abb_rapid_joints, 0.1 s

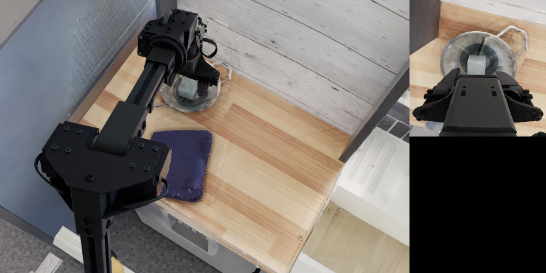R joints 18 27 3 1 59 5, 355 118 48, -1 0 -100, 22 -98 0, 47. Camera 63 -96 763, 30 19 -94, 53 -85 0
MoveAbsJ [18.4,27.1,3.1,0.9,59.4,4.7], vmax, fine, tool0;
g_MoveTo 47.2;

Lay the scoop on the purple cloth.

MoveAbsJ [23.1,18.0,11.3,1.0,59.3,3.2], vmax, fine, tool0;
g_MoveTo 47.9;
